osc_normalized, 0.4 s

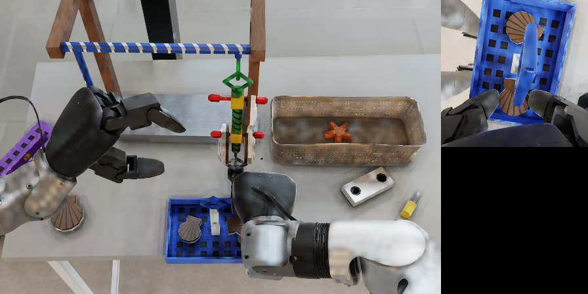R 308 1 24, -6 24 -97, 97 23 0, 31, tips -21 79 124, -19 118 116, -53 60 57. L 305 92 232, 23 -83 -50, 33 -42 84, 52, tips 5 51 129, 5 112 133, 42 40 58. Camera -3 -1 702, 55 5 -83, 6 -100 -2

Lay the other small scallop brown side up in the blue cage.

[-0.003, 0.001, -0.027, -0.011, -0.012, -0.001, 1.00, 0.000, 0.000, 0.000, 0.000, 0.000, 0.000, 0.000, 0.000, 0.000, 0.000, 0.000, 0.000, 0.000, 0.000, 0.000, -0.23, 0.000, 0.000, 0.000, 0.000, 0.000, 0.000, 0.000, 0.000, 0.000]
